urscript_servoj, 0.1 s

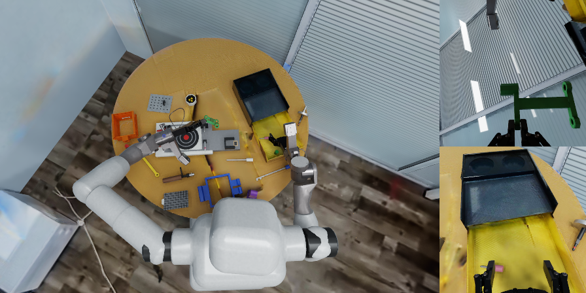R joints -9 14 1 -125 6 62 7, 461 -236 97, 79 11 -61, 15 -99 1, 70. L joints -83 53 123 -81 45 -2 65, 474 107 240, 31 -93 19, 56 1 -83, 8. Camera 38 52 1227, 31 -1 -95, -2 -100 0
servoj([-0.1484, 0.2436, 0.0220, -2.1840, 0.1092, 1.0768, 0.1197]) # right
rq_move(0) # right
servoj([-1.4549, 0.9198, 2.1518, -1.4116, 0.7795, -0.0428, 1.1294]) # left
rq_move(227) # left

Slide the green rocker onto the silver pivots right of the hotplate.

servoj([-1.5179, 0.9265, 2.1739, -1.3893, 0.9046, -0.0331, 1.1361]) # left
rq_move(255) # left
